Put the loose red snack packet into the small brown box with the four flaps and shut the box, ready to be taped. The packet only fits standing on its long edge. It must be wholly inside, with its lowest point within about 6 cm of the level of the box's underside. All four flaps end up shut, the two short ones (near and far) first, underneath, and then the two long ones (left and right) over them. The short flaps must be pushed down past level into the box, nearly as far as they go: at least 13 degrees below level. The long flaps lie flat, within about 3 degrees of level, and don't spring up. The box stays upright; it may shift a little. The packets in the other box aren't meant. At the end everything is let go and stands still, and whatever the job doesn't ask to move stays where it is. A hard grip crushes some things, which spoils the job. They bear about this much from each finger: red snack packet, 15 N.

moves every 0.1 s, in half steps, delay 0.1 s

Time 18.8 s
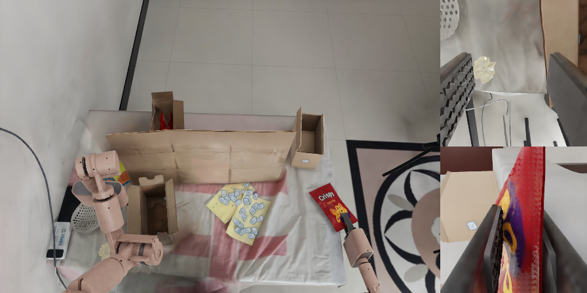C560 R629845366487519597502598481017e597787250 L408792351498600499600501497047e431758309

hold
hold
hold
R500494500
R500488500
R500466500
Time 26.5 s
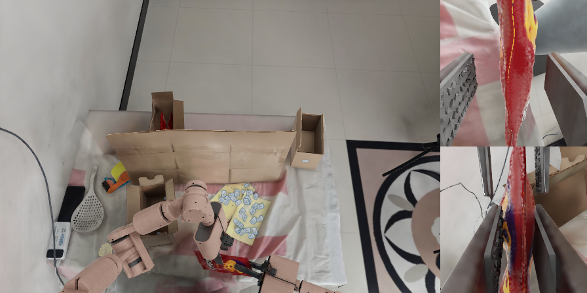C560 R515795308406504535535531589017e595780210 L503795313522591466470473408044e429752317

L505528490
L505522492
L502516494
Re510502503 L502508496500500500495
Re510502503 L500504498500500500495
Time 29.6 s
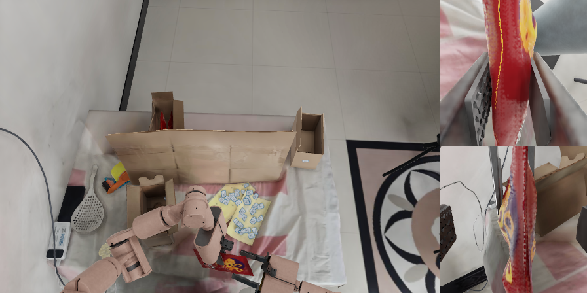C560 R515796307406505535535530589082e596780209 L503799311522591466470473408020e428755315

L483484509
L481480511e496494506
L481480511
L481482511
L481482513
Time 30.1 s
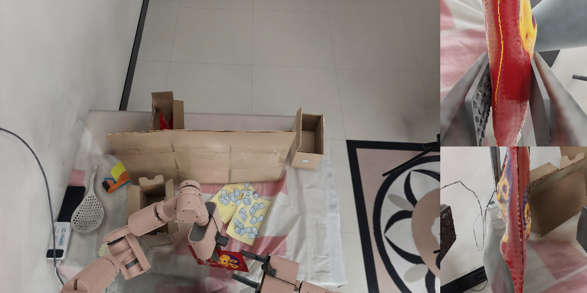C560 R515796307406505535535530589082e596780209 L499795313522591466470473408020e426754316

L481480513
L481480511
L483482511
L485486509
L485486509
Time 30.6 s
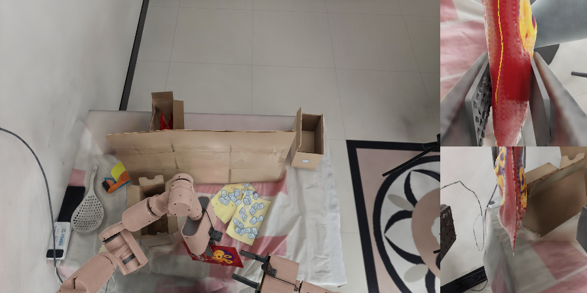C560 R515796307406505535535530589082e596780209 L494790316522591466470473408020e423751318

Re512502503 L487488507e487484513
Re512502503 L489488507e487482513
L489490507
L492492505
L492492505
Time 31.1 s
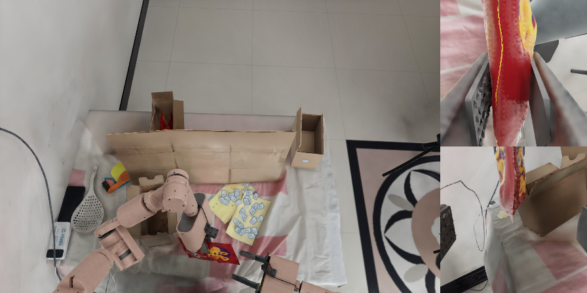C560 R515796307406505535535530589082e597780209 L491787318522591466470473408020e420749320

L492492505
L494492504
L494494504
L494494504
L494494504e491488509
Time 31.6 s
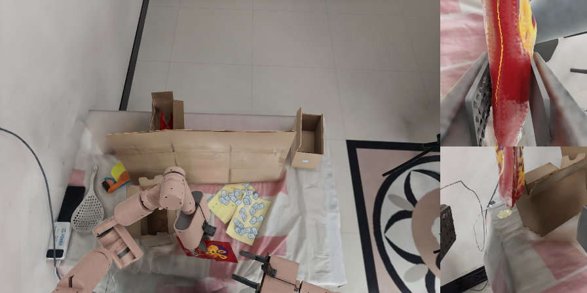C560 R515796307406505535535530589082e598780209 L489786319522591466470473408020e419748321

L496496504e491488509
L496496504
L496496502
L496496502
L496496502
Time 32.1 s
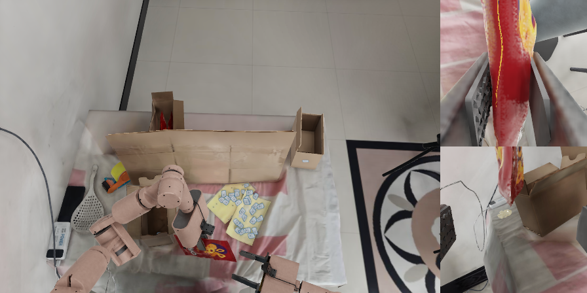C560 R515796307406505535535530589082e598780209 L488784319522591466470473408020e417746322

L498496502
Re512502503 L496496504
Re512502503 L496496504
L496496502
L496498502
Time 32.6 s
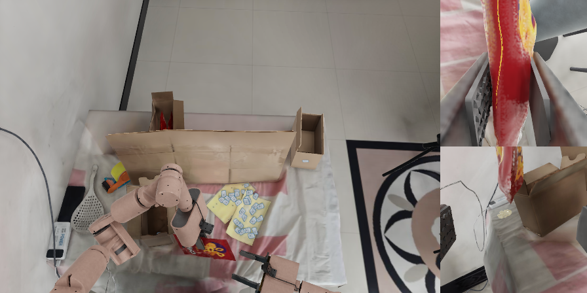C560 R515796307406505535535530589082e599780209 L488784320522591466470473408020e417746323

L496498502
L498496502
L498496502
hold
hold
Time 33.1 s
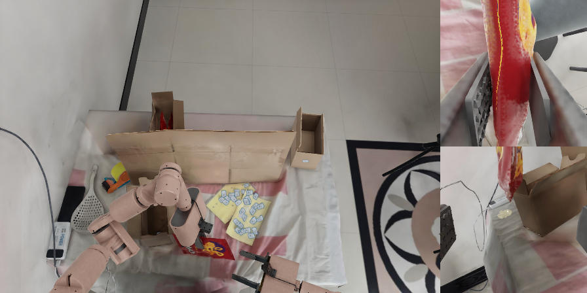C560 R515796307406505535535530589082e599780209 L487783320522591466471473408020e416745323

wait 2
L498500502500498502500e502498502
L493500510500492504500e500496502
L489502517499484508500e496496504
L482502525499476512500e492494503
L475502532499468514500e488494503
L469502538499460516500e484494503
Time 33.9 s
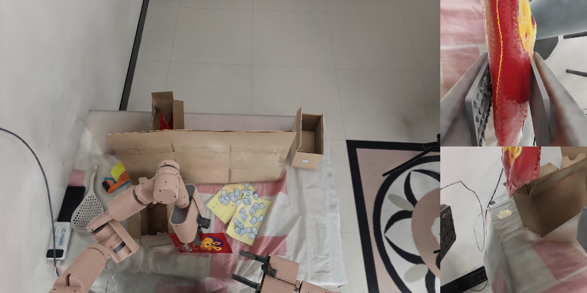C560 R515796307406505535535530589082e599780209 L484783324521593468486471405020e415744324

L463502541501456518500e482492505
L458502547500452520500e482490505
L454500549500446520500e480490504
L452498550500442520500e478490504
L448496552500440520500e478488504
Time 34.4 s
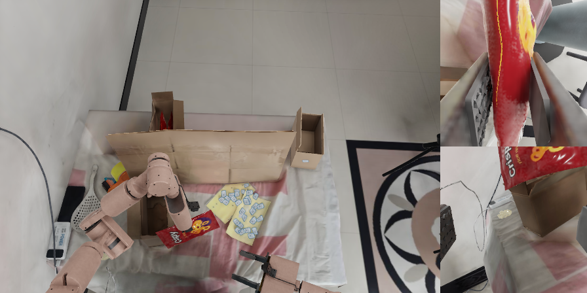C560 R515796307406505535535530589082e599780209 L474783335517596477535472411020e410742325

L444494552500438520500e476486504
L442494550503438518500e476488504
L440492548503438518500e476488504
L440490546503438518500e478486504
L442488544503440516500e480486504
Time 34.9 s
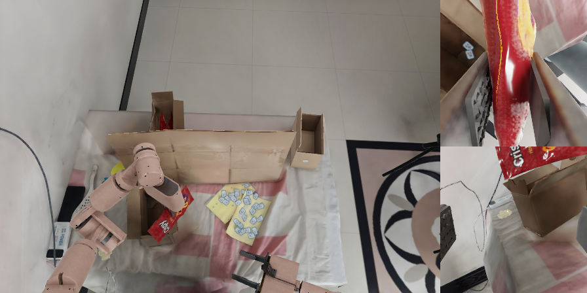C560 R515796307406505535535530589082e599780209 L459782348510598486583484447020e405739326

L443488540503442514500e480488502
L447488534503446512500e480490502
L452488530503452510500e482490501
L456490525503458508500e484492501
L462490521503462508500e486492501
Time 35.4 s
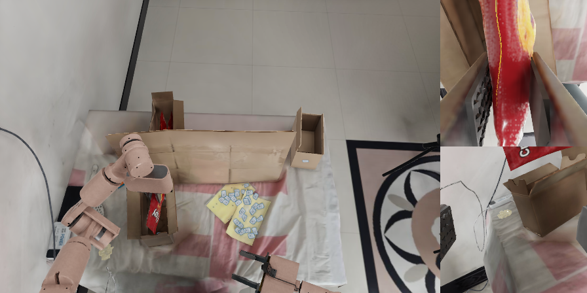C560 R515796307406505535535530589082e599780209 L447779357504600491599495490020e400736326

L469492516504470506500e490492501
L477494512504478504500e492494501
L485496507502488504500e496496502
L494498504e500498502
hold
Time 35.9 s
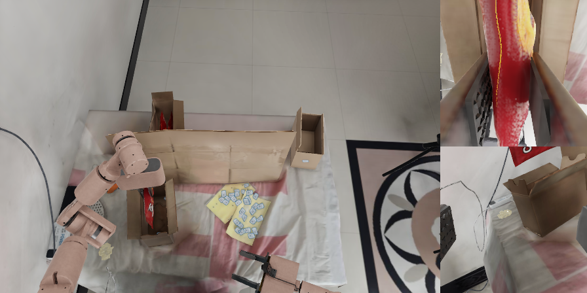C560 R515796307406505535535530589082e599781210 L439777361501600494599500515020e397735327

hold
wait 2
R503500518498500502500e501506518
R507500561493500508500e499520562
R515490614489500515500e499530614
R522470650486498521500e498528650
